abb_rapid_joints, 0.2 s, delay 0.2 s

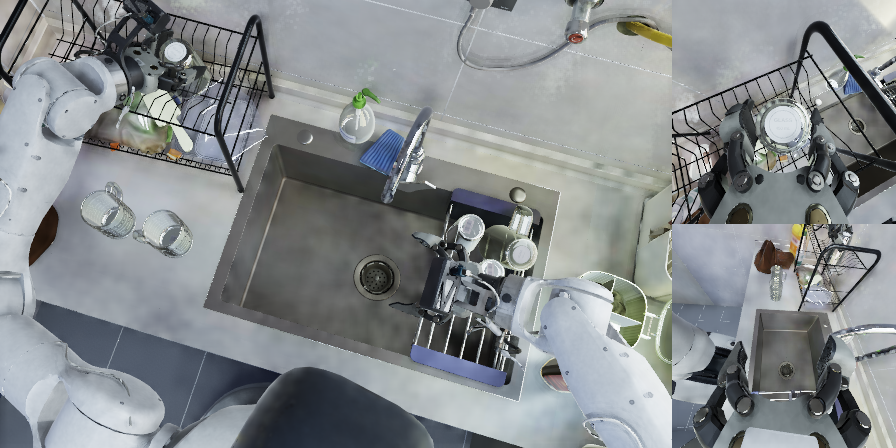R joints 52 -56 -53 -102 -10 -43 -25, 376 14 330, -12 93 -36, 97 18 14, 102. L joints 68 -20 -96 -88 14 -17 -53, 533 508 294, 81 -18 -56, -22 -98 0, 69. Camera 185 19 1173, 23 13 -96, 49 -87 0
T_ROB_R: MoveAbsJ [51.7,-56.3,-52.9,-102.1,-10.0,-42.7,-25.4], vmax, fine, tool0;
T_ROB_R: g_MoveTo 101.7;
T_ROB_L: MoveAbsJ [67.9,-19.9,-96.2,-87.7,14.3,-16.8,-52.6], vmax, fine, tool0;
T_ROB_L: g_MoveTo 68.7;

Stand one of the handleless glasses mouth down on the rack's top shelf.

T_ROB_R: g_MoveTo 102.7;
T_ROB_L: MoveAbsJ [67.8,-19.9,-96.1,-87.6,14.3,-16.8,-52.6], vmax, fine, tool0;
T_ROB_L: g_MoveTo 87.9;
